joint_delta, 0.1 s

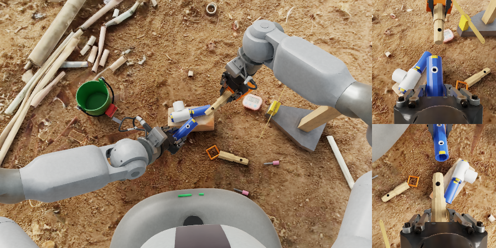R joints 17 60 -70 66 8 6 -70, 504 -112 244, -18 21 -96, 77 63 0, 29. L joints 9 -40 69 -110 -70 24 -23, 395 33 210, 41 -45 -79, -74 -67 0, 32. Camera 148 25 1255, 26 0 -97, -2 -100 0

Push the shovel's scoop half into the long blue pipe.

R503523501482500510492471 L500500500500500500500468
